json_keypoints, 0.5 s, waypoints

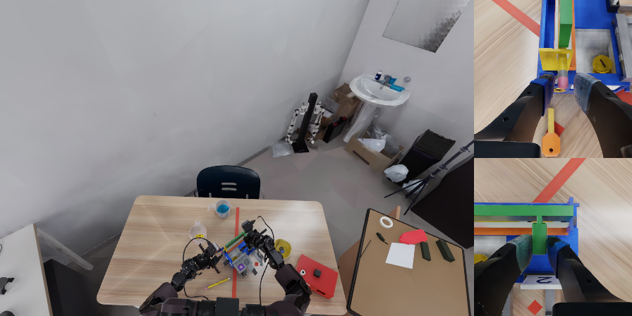R 389 -52 118, 46 40 -79, 66 -75 1, 12. L 314 73 93, 56 -63 -54, -75 -66 0, 17. Camera -66 -15 1238, 67 3 -74, 5 -100 1
{"right": {"points": [333.6, -100.1, 213.2, 378.5, -40.0, 118.2, 399.7, -64.0, 118.4]}, "left": {"points": [247.0, 148.9, 157.5, 300.5, 60.9, 93.2, 328.4, 85.7, 93.2]}}

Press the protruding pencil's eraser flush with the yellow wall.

{"right": {"points": [333.7, -100.1, 213.1, 382.5, -44.5, 118.2, 395.7, -59.5, 118.3]}, "left": {"points": [231.2, 168.8, 153.9, 291.3, 86.4, 90.0, 306.3, 99.7, 90.0]}}
